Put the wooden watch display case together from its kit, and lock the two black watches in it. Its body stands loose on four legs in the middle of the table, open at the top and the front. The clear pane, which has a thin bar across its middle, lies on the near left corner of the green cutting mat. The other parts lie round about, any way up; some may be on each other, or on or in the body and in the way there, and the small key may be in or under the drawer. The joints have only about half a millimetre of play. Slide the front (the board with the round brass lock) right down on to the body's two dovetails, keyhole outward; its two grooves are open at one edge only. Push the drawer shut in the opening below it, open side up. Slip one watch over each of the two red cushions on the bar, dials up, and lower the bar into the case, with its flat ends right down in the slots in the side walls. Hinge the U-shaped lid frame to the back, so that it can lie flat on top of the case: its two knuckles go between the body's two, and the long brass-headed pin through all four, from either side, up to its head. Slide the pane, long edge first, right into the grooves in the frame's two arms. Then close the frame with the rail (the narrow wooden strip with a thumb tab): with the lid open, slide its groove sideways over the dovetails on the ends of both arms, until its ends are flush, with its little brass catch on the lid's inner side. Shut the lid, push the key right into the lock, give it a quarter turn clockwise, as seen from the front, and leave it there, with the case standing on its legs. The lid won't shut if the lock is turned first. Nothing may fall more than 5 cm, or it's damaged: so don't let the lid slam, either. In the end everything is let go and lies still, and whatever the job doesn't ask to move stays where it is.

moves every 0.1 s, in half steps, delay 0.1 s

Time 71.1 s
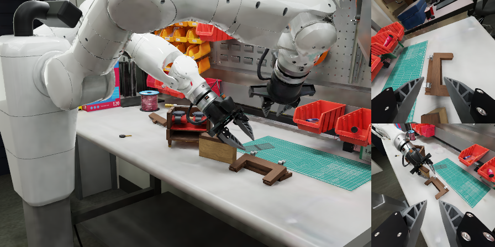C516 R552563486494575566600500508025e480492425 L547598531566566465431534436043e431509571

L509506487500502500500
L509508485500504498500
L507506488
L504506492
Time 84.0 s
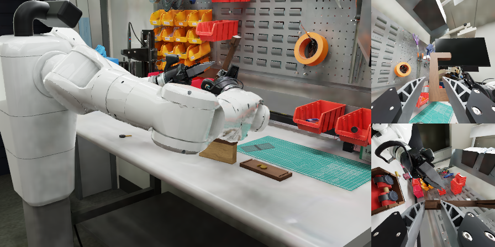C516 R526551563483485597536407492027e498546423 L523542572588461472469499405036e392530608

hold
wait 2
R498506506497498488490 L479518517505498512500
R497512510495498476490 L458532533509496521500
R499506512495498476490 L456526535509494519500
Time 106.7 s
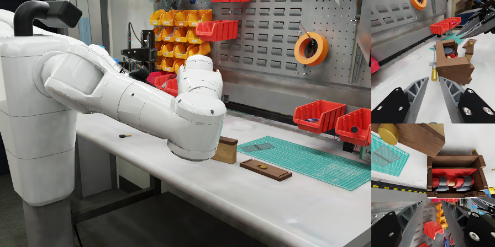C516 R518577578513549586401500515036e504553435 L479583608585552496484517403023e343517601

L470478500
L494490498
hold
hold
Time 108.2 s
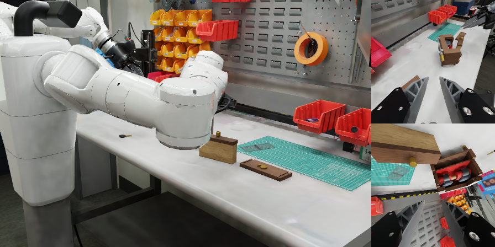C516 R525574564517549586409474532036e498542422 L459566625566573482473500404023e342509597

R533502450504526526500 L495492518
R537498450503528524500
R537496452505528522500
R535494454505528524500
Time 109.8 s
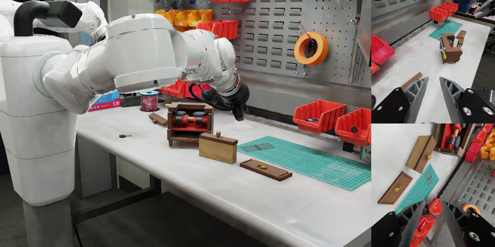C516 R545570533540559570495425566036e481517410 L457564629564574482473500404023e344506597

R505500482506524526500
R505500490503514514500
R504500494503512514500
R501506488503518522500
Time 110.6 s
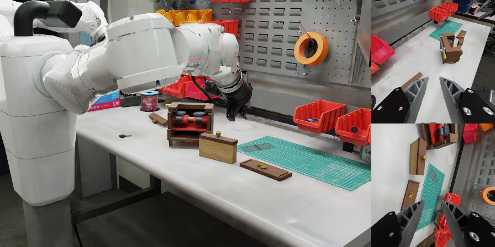C516 R546572527539568562534427558036e482517410 L457564629564574482473500404023e344506597

R500500502502504506500
hold
hold
hold
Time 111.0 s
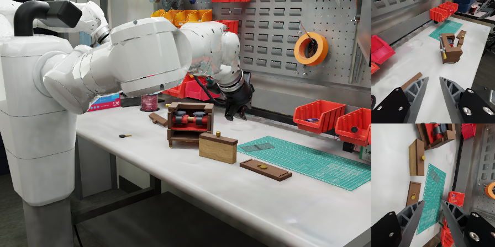C516 R546572527538569562540428556036e483518411 L457564629564574482473500404023e344506597

R500506494501512512500
R501510490501524524500
R502508494504526526500
R504508496503526524500
R504508496501528524500
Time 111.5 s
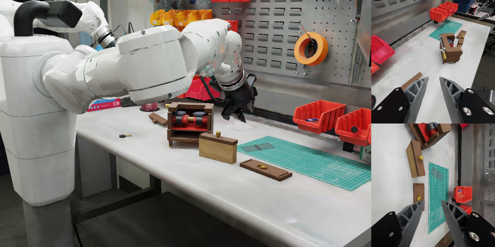C516 R546574525536574556560435547036e487522412 L457564629564574482473500404023e344506597

R502506498501528524500
R504504500501528522500e533552524
R504504500501530522500e521496523
R502502500503532524500e505432518
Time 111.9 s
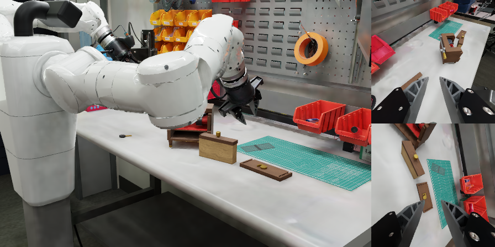C516 R546576524533580549581449529036e493529417 L457564629564574482473500404023e344506597

R508504494497532520500
R502504496497532520500
R500498500497530520500
R496492504497530520500
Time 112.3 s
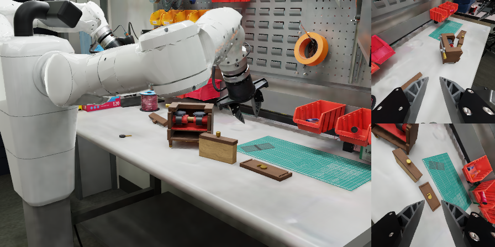C516 R546576523531585542591461512036e494518421 L457564629564574482473500404023e344506597

R496488506499532520500
R489482513499530520500e485406543
R489478511497530520500
R485470515499530520500
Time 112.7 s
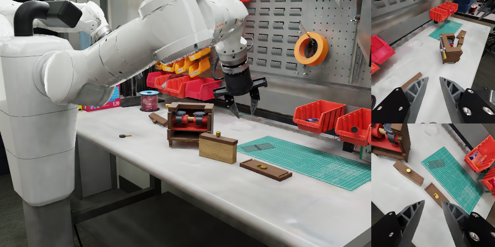C516 R543573526524590535597478491036e494504429 L457564629564574482473500404023e344506597

R477470521501530522500
R468468528499526522500e462414568
R464466536497524522500e457418579
R481478523497516512500
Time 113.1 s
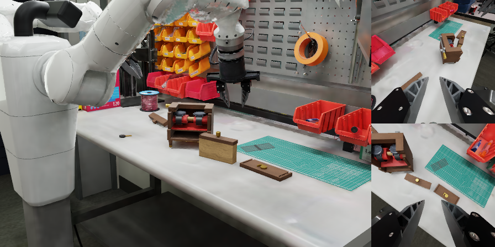C516 R535567532514594532596496471036e488488442 L457564629564574482473500404023e344506597

R490508529484500507500
R481530543473492512500e484460643
R481538555464488508500e478468676
R493544549462486504500
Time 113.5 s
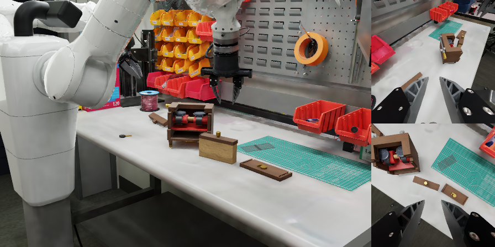C516 R530568540506598519596500472036e484479463 L457564629564574482473500404023e344506597

R493544545468486506500
R494536538474490506500
R498528530478492503500e482534605
R501516516486496501500
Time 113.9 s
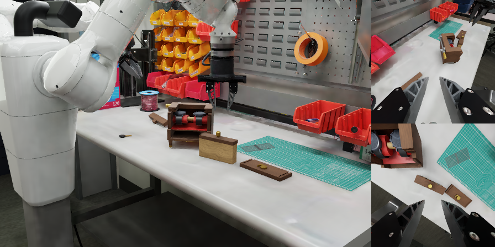C516 R527576549500600499598500481036e481482491 L457564629564574482473500404023e344506597

R505512512490496501500
R501512514490496503500
R497516516490496503500e478528561
R499512512490496501500e471526558
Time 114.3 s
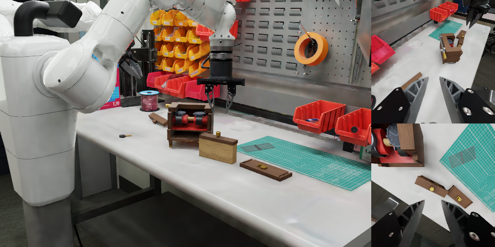C516 R526579553497599490599501484036e479487503 L457564629564574482473500404023e344506597

R506508506490496499500
R504510508492496500500
R501510510492496500500
R499510510492496500500e488528535
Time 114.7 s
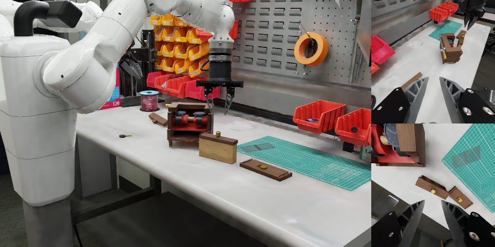C516 R526580554498599485599500486036e476491510 L457564629564574482473500404023e344506597

R500506506e487516525
R506502500
R504500498
hold
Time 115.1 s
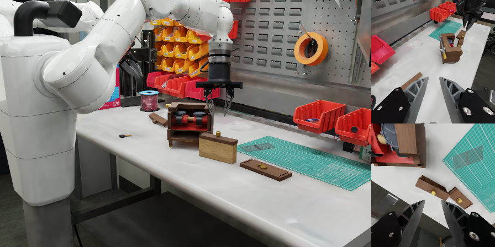C516 R526581555498598482599500488036e475495514 L457564629564574482473500404023e344506597

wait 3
R500520498
R500540496
R496532496
R496530496500502502500
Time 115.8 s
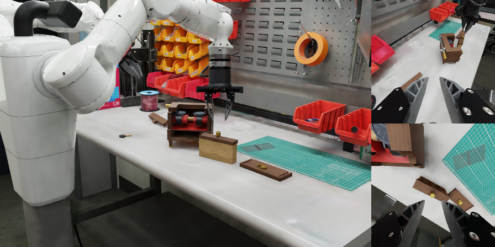C516 R526586555498598482599500488036e476495514 L457564629564574482473500404023e344506597

R498532496
R496532494e492504508
R496524496e489506513
R504520492
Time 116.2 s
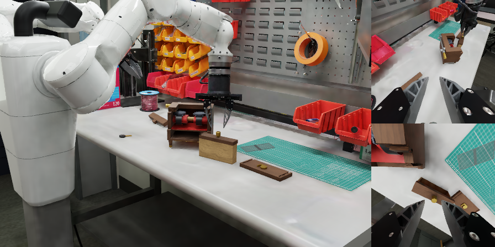C516 R526591555497599483599501487036e476496515 L457564629564574482473500404023e344506597

R502518494
R498512496
R498512496
R498514498e490502509
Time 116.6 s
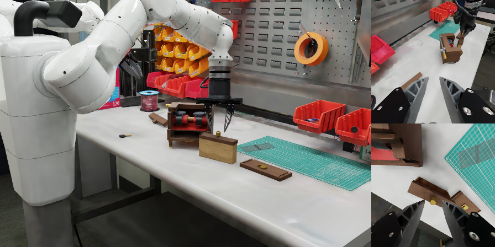C516 R526594553498598482599500487036e475497516 L457564629564574482473500404023e344506597

R498516498e489504511
R502512494
R502506496
hold
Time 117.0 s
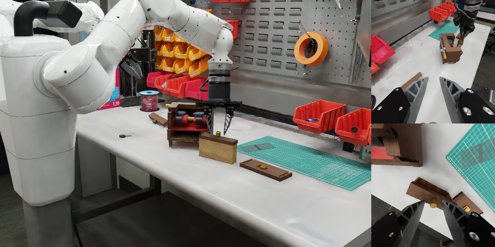C516 R526596553497598482599500487036e475498517 L457564629564574482473500404023e344506597

hold
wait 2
R500500500500500500464
R500500500500500500464
R500500500500500500478
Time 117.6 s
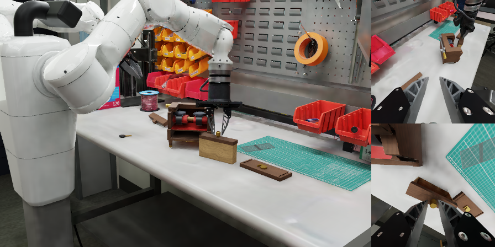C516 R526597553497598482599500487018e475498517 L457564629564574482473500404023e344506597

R500500500500500500486
R500500500500500500486
R500500500500500500486
R500482500
R500466500
R504454502
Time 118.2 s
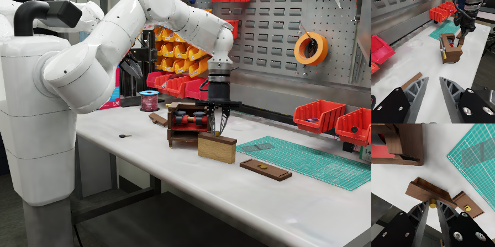C516 R525595553497598482599501487015e474497517 L457564629564574482473500404023e344506597

R504452502
R504470502
R504488502
hold
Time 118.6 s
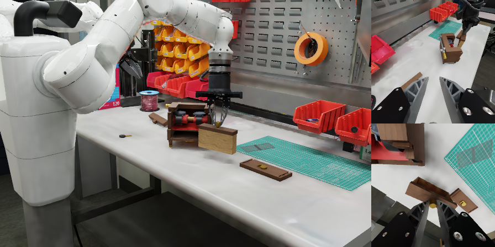C516 R526588553497598482599501487015e473495516 L457564629564574482473500404023e344506597

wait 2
R536468500508492496490
R574440502514482491490
R596424496517480487490
R594428494517482487490
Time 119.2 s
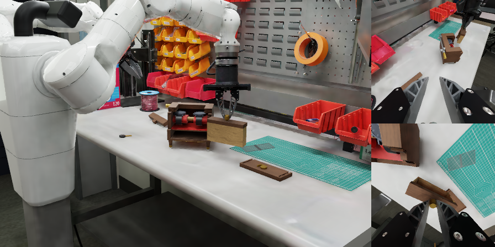C516 R535581553502599488600497496015e476494513 L457564629564574482473500404023e344506597

R593434482517486487490
R595440474519486487490
R582458467517490489490e538482438
R568472464516494493490e536486438
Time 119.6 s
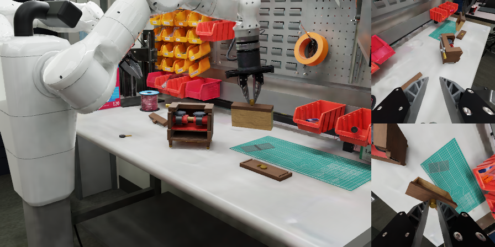C516 R554569549512599501599488506015e481491505 L457564629564574482473500404023e344506597

R552482471516492497490
R533490482510496497490
R526510470512498499490
R527528456518496503490
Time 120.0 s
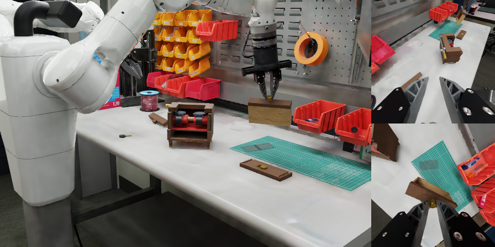C516 R564566543515598510598484509015e487488494 L457564629564574482473500404023e344506597

R529534444522498505490
R505540452526498506490
R481546457529500508490e514484391
R474540465525500509490e512492405
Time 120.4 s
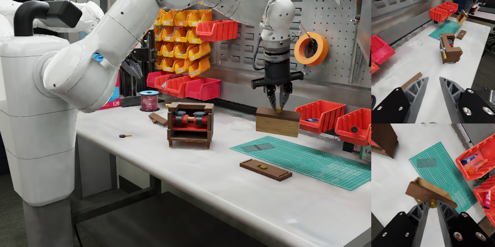C516 R568573533513596526598485508015e490486480 L457564629564574482473500404023e344506597

R459526480530500506490
R451516481536502502490
R451506481538504496490
R457494490539506490490
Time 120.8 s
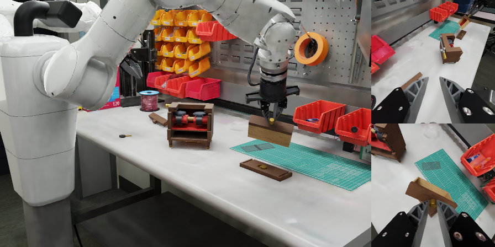C516 R560579527513586549599483503015e488484456 L457564629564574482473500404023e344506597

R468488502537506486490e470510394
R476490507533506482490e475518409
R481492521531504478490
R485498525529504474490
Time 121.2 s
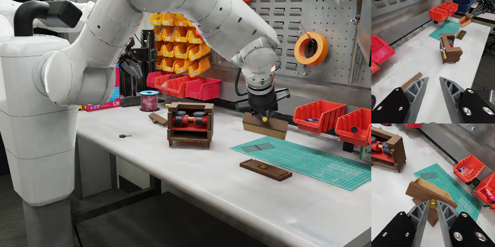C516 R557577528525571566596472494015e484485439 L457564629564574482473500404023e344506597

R482514531526504472490
R474528538524502473490
R456542539519496479490
R446552535513494483490
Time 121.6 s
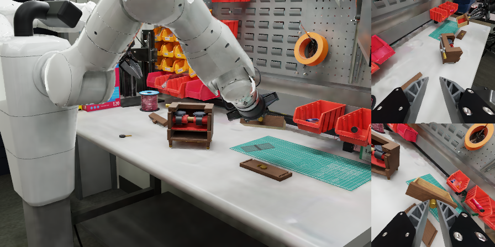C516 R555579534540551576587453486015e485489434 L457564629564574482473500404023e344506597

R446550533511494485490
R440546532509492489490
R434542528510492493490
R433540526510492495490
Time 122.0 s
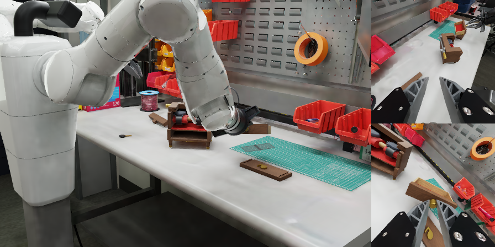C516 R545588540542540581582444486015e492496434 L457564629564574482473500404023e344506597

R455526517506494500490
R455522513506494500490
R443520513510492497490
R427532514510492501490
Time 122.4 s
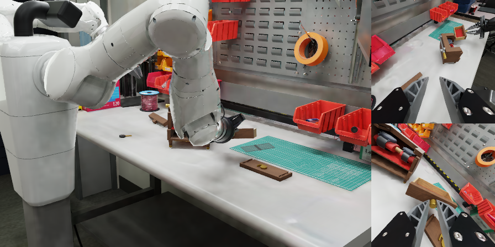C516 R534593544539534586580442487015e497503434 L457564629564574482473500404023e344506597

R454520509506496502490
R452516507506496504490e512524503
R440512510510494501490e514532501
R422520509510492503490
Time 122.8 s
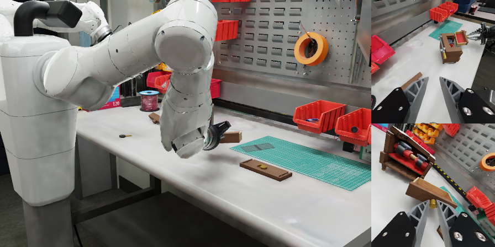C516 R524597546535530589581442487015e500510434 L457564629564574482473500404023e344506597

R452514505506496504490
R452508503508496506490
R442502503512494505490
R436510502510494507490
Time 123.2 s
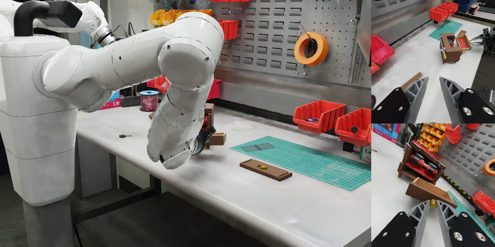C516 R512600547530525592582445488015e502518432 L457564629564574482473500404023e344506597

R452506501508496506490
R469506512506498506490
R479506521504500504490
R485502523504500502490
